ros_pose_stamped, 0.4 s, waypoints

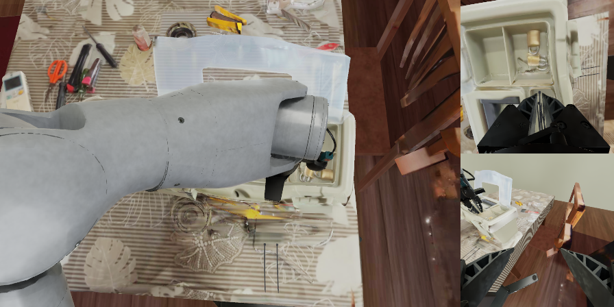R 256 -395 266, 77 31 -56, 39 -92 3, 78. L 370 -20 170, 8 -1 -100, -98 15 -9, 8. Camera 161 10 859, 33 7 -94, 2 -100 -6
right_pose: {position: {x: 0.2562, y: -0.3950, z: 0.2663}, orientation: {x: -0.864, y: -0.182, z: -0.462, w: 0.083}}
right_gripper: {position: 0.0784}
left_pose: {position: {x: 0.3698, y: -0.0200, z: 0.1696}, orientation: {x: -0.650, y: 0.759, z: -0.031, w: 0.029}}
left_gripper: {position: 0.0083}

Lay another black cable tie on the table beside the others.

left_pose: {position: {x: 0.3689, y: -0.0194, z: 0.1575}, orientation: {x: -0.649, y: 0.759, z: -0.031, w: 0.029}}
left_gripper: {position: 0.0071}
